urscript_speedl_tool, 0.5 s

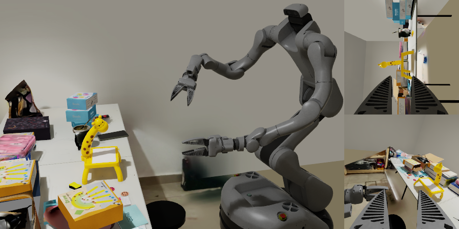R 42 609 1876, -29 41 -87, -95 -23 20, 82. L 63 796 1701, -99 0 -16, 0 100 0, 50. Base. Camera 881, 0 34 94, 100 0 0

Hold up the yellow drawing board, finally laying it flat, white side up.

speedl(in_tool([0.000, 0.000, 0.000, 0.00, 0.00, 0.00]), a=5) # right
rq_move(81) # right
speedl(in_tool([0.000, 0.000, 0.000, 0.00, 0.00, 0.00]), a=5) # left
rq_move(148) # left
set_base([0.048, -0.003, -0.003])
